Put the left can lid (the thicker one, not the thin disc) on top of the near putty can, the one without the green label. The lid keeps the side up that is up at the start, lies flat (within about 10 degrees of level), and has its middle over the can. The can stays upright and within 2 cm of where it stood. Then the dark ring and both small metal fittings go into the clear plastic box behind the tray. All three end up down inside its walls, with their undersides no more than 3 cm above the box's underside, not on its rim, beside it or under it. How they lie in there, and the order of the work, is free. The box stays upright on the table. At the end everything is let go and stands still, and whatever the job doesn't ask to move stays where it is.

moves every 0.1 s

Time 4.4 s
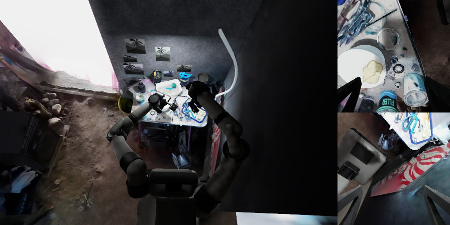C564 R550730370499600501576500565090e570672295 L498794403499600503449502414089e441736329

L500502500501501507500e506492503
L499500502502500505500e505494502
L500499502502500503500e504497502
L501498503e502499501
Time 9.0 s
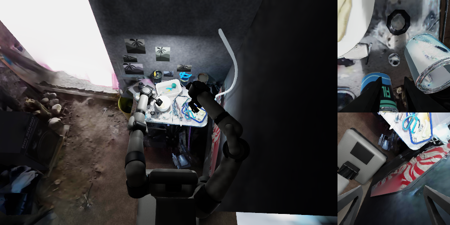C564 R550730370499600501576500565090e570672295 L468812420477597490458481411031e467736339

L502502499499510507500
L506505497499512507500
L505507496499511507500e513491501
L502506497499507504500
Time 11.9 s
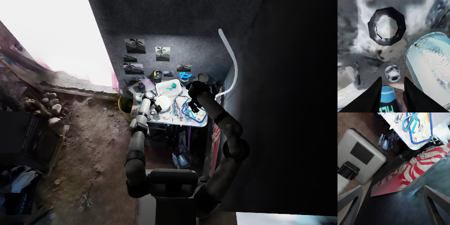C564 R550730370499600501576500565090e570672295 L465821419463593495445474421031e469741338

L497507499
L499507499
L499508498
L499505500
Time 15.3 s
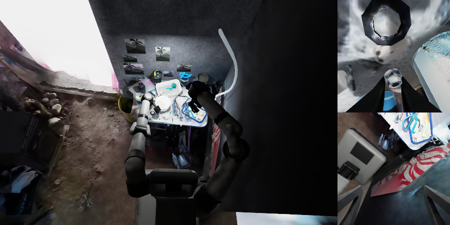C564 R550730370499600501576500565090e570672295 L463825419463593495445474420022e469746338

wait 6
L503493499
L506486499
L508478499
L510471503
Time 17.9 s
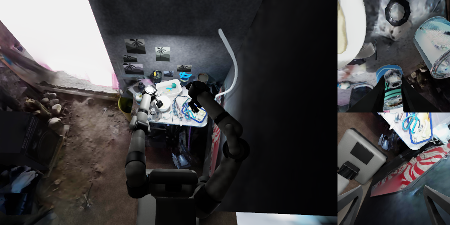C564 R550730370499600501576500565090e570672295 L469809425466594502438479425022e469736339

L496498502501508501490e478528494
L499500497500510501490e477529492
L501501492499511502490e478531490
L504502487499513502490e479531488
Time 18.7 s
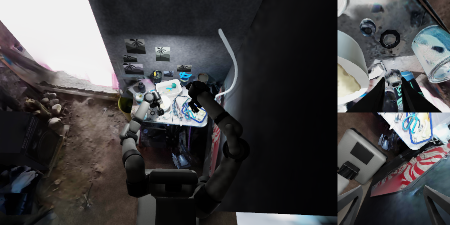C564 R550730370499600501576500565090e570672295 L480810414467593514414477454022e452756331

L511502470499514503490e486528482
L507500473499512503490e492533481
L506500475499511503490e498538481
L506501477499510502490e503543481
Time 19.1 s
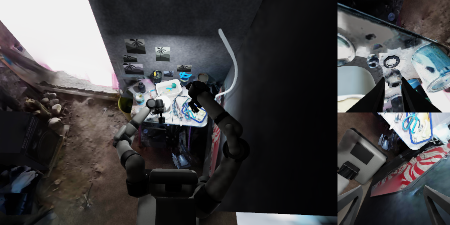C564 R550730370499600501576500565090e570672295 L485811403469593519408475470022e444755327

L505499483500507501490e508546482
L500500489500504502490e513546484
L497501494e516546487
L497499498e518546488
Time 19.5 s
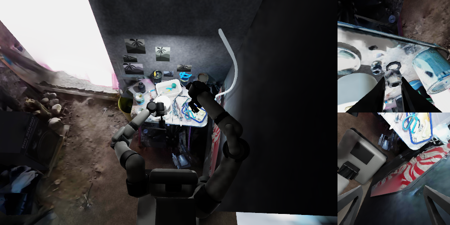C564 R550730370499600501576500565090e570672295 L487812400469593520407475475022e442755325

L497498500e519546489
L497498500e519546488
L497499500e519547488
L497499499e519547488
L498499499e519547488
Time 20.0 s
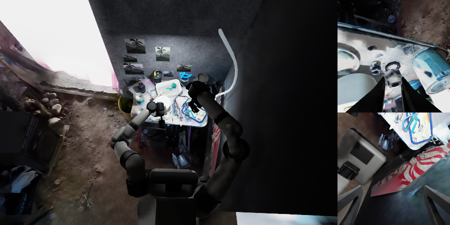C564 R550730370499600501576500565090e570672295 L486811399469593520407474475022e441755325

L498499500e519546489
Le520547489
Le520547489
Le520547489
L502510499
L503519499
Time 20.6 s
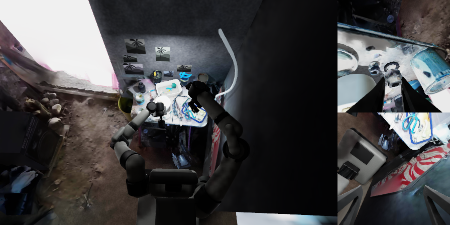C564 R550730370499600501576500565090e570672295 L486812399468593520407473475022e441755325

L504518498e502493503
L507517498e502488504
L504510502
L499507507
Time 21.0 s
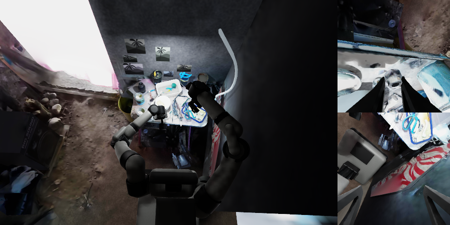C564 R550730370499600501576500565090e570672295 L487820398468593519407473476022e442754326

L502510502
L503510501e503487505
L505507501e503482506
L502503502
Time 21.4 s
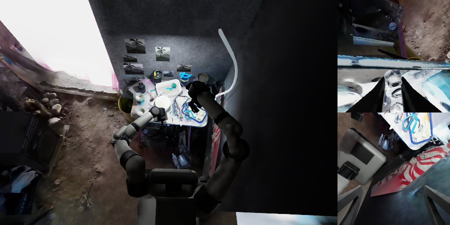C564 R550730370499600501576500565090e570672295 L487824397467592519407472476022e443751327

L501499507
L502507502
L502508502e504493504
L503505501e504492504
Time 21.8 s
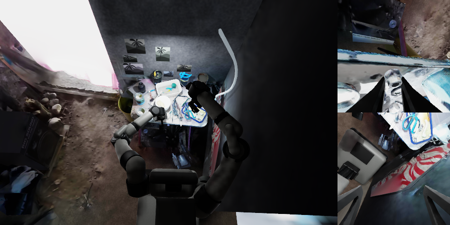C564 R550730370499600501576500565090e570672295 L487825398467592520407472475022e443750327

L503502501
L503501501
L503501501
L503501502
L503501501
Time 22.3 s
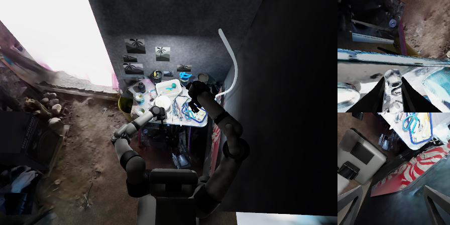C564 R550730370499600501576500565090e570672295 L487825398467592520407472475022e444748328

L502501501
hold
hold
hold
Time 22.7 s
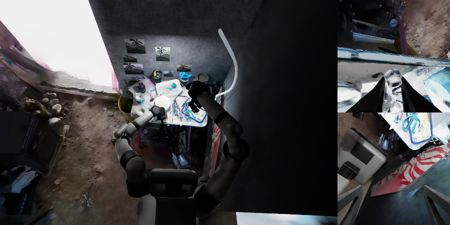C564 R550730370499600501576500565090e570672295 L487825398468592520407473475022e444748328

hold
L501500500499500499514
L500500499499500499512
L500500500500500500510
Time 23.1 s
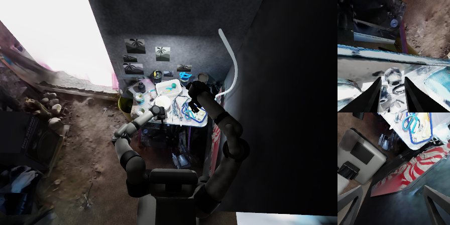C564 R550730370499600501576500565090e570672295 L487825399468593520407474474032e444748328

hold
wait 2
L501485500500497499500
L503470500501495497500
L511460502502490495517
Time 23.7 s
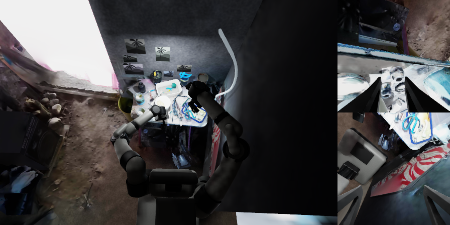C564 R550730370499600501576500565090e570672295 L491820397472594517407477471036e443747328

L513458508504484493517e497476504
L522474507504482492528e505482506
L526488506504484492520
L519498503502490494511
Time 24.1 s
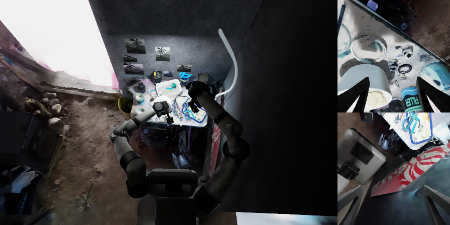C564 R550730370499600501576500565090e570672295 L497810400477596517415489449067e444742329

L520503500500492494519
L518504502501490494518e511496505
L520503503502490494510e512494506
L510500503501494497500
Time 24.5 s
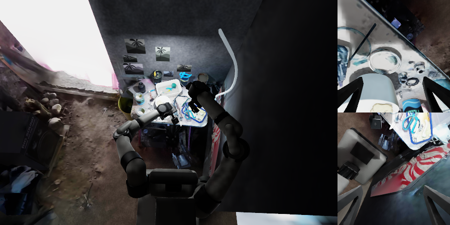C564 R550730370499600501576500565090e570672295 L504813399483597515421495440084e447743330

L504500505501496498500
L500505504501496499500
L500508503501497499500e504496502
L501508502501497498500e504495502
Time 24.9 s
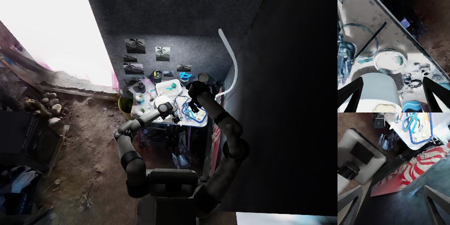C564 R550730370499600501576500565090e570672295 L505815401485598515423498436084e449743331

L500508500500497499500
L501504503501497499500
L502505502501497499500
L501503502
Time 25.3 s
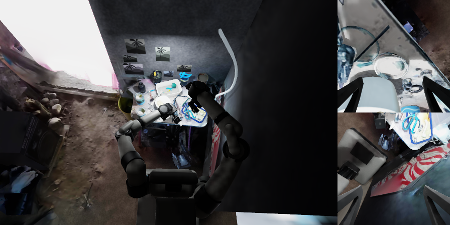C564 R550730370499600501576500565090e570672295 L506817401486598515425499433084e450743331

L499502501
L498501501
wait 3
L498502503500501500500
L498505504
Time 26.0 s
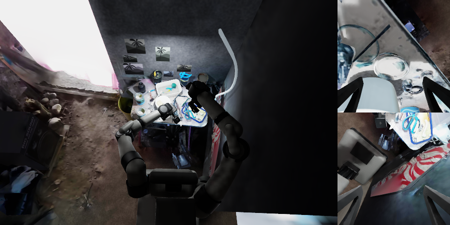C564 R550730370499600501576500565090e570672295 L505818402485598515426500433084e450743331

L499504503
L501504502500502500500
L501504503
L500504503
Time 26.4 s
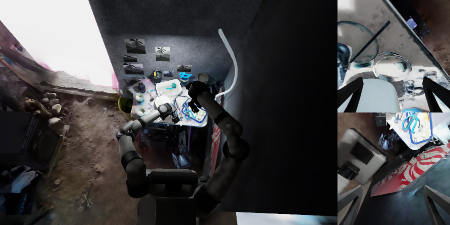C564 R550730370499600501576500565090e570672295 L505819403485598516425500434084e451744331

L501505501500502499500
L502505502
L500504501e504497502
L500505501e504497502
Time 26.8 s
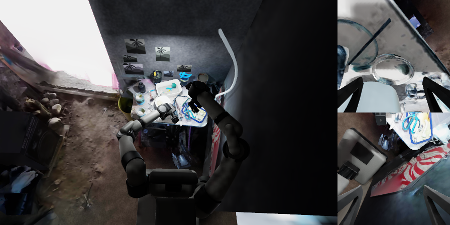C564 R550730370499600501576500565090e570672295 L504822404486598516424500434084e451744331

L500506500
L502503501
L502504500
L502505501
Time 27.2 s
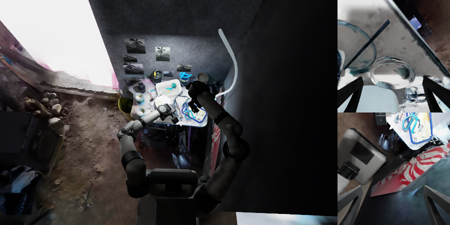C564 R550730370499600501576500565090e570672295 L504824404486598516424500434084e452744332

L501504501
L501504500
L501504500
L501505500
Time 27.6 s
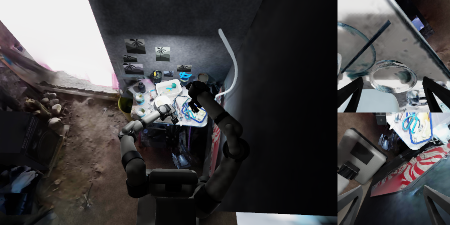C564 R550730370499600501576500565090e570672295 L504825404486598516424500435084e453745332

L501505500
L500500500
L500500500
hold
hold
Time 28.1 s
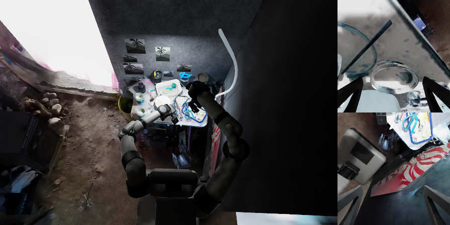C564 R550730370499600501576500565090e570672295 L504826405486598516424500435085e453745332

L500498500500500500463
L500495500500500500463
L500495500500500500477
L500496499500500500490
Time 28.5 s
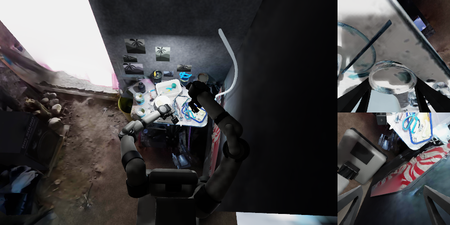C564 R550730370499600501576500565090e570672295 L504826405487598516424501435059e453745332

L500498499500500500490
L500499499500500500490
hold
L499498499
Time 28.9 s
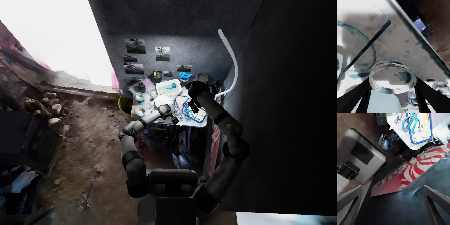C564 R550730370499600501576500565090e570672295 L505825405487598517424501435059e453745332

hold
hold
hold
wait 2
L501487498
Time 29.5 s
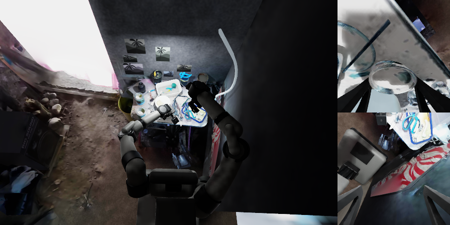C564 R550730370499600501576500565090e570672295 L505825404487598516424501435059e452744332

L502475496
L497459496
L490452495
L470459498
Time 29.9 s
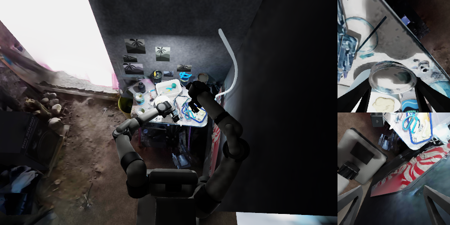C564 R550730370499600501576500565090e570672295 L505811402488598516424501435059e447738331

L457469501
L451484502
L454494502
L465499502
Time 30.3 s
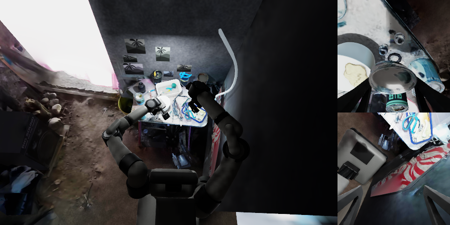C564 R550730370499600501576500565090e570672295 L486803402485598516425500434059e436730326

L468499504
L466500504
L464501503
L465502504
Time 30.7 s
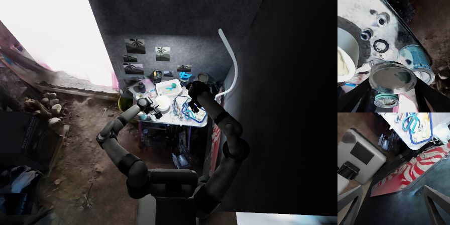C564 R550730370499600501576500565090e570672295 L474802404486598517424500435059e431728322

L471503503
L477503502
L481503502
L484502502
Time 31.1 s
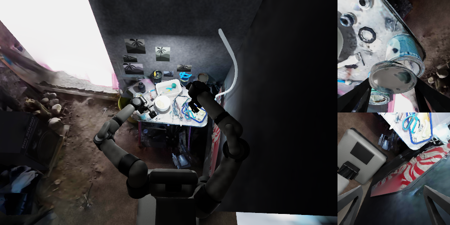C564 R550730370499600501576500565090e570672295 L465802405486598517424500435059e429727320

L491502501
L493505501
L495507501
L493508501
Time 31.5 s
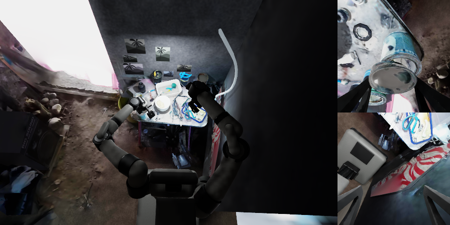C564 R550730370499600501576500565090e570672295 L463803405486598516424500435059e428728320

L493508501
L492507502
L492507502
L494505501
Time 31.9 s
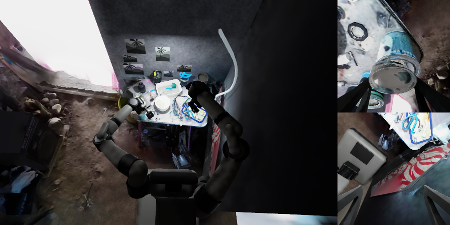C564 R550730370499600501576500565090e570672295 L461805405487598516424501434059e428728320

L497503501
L498502501
L499501502
L498502502
L499502501
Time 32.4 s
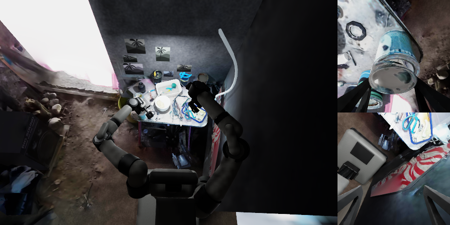C564 R550730370499600501576500565090e570672295 L460805405487598516424501434059e428728320

L499501501
hold
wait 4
R490507507500498501500 L497504500
R480514513500497502500 L494507500
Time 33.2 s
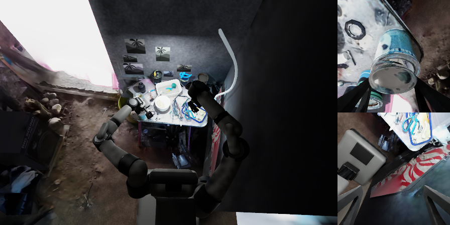C564 R549731372498600501575500566090e569673296 L459806405487598517424501435059e428729320

R472522516500496502490 L495506499499500500514
R471524516499495502490e482507519 L498503499499500500512
R472523516499495503495e478506516 L500499500500500500509
R473521517501495502495 L495491498500499500500
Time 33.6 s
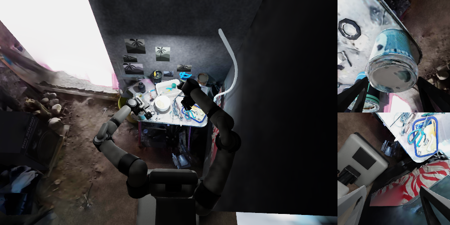C564 R539739378495600501571503570078e564677304 L458808405487598516424501435070e427729319

R470521515501495502495 L491484496500498500500
R472525514500495502500 L486480494500497501500
R473528514499495503494 L480478491500496501500
R472527514500495503494e482512515 L474478488499496501500
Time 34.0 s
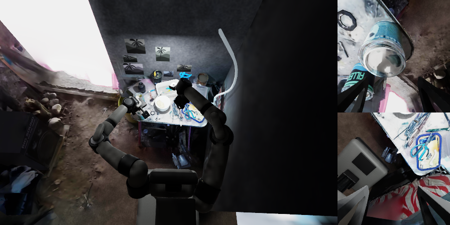C564 R528748384491600501567505574070e560682312 L453801403487598517427502432070e424725316

R473526513500495503500e480511513 L468479486499496501500
R474528511500495502495 L467480485499496501500
R473527511501495503495 L470480484499497501500
R474530510500495503500 L470481485499497501500
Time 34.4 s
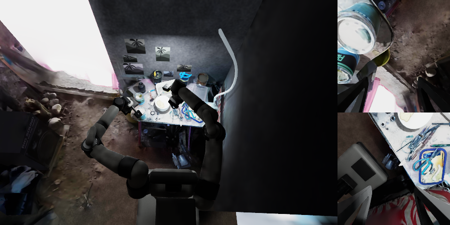C564 R519759389488599501562507578063e554687317 L440793399485598515430501428070e419718309

R475530509500495503494 L470481485499496500500
R476531509500495503494 L470481485499496500500
R477531509500495502500 L471480486499497500500
R478532508500495502495 L471479486499497500500
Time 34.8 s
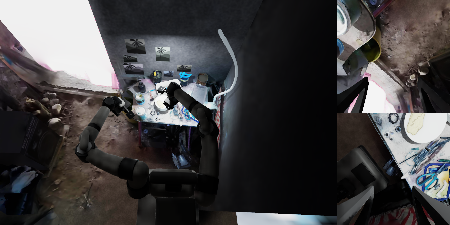C564 R511770393485599500557509582056e550694323 L428787393485598513433500425070e416713303

R477532507501495503495 L470479486499496501500
R477533506500495503500 L468479486500496501500
R479534505500495503494 L468479486500496501500
R479534503500495503494 L468480486500495500500
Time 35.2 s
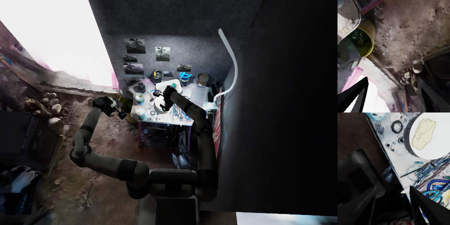C564 R503783396481598499551511585047e546703327 L417780389484598513437500423070e414709297

R479534502500495503500 L469479487500495500500
R481534503501496502495 L472482488499496500500
R482535502501496503495 L477485489499497501500
R481535501500495503500 L481487490
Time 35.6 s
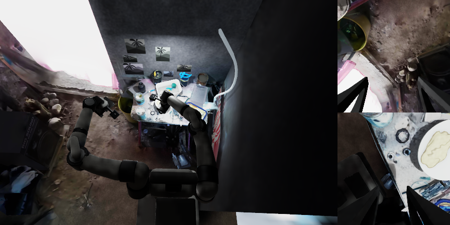C564 R497795397478598499547511588040e543710330 L408774386483598512440500420070e413706293

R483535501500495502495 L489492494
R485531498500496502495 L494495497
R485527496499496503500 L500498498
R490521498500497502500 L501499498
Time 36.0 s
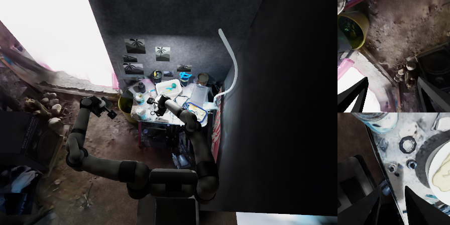C564 R492807398475597498541512590035e538719331 L405772385483598512440500420070e413705292

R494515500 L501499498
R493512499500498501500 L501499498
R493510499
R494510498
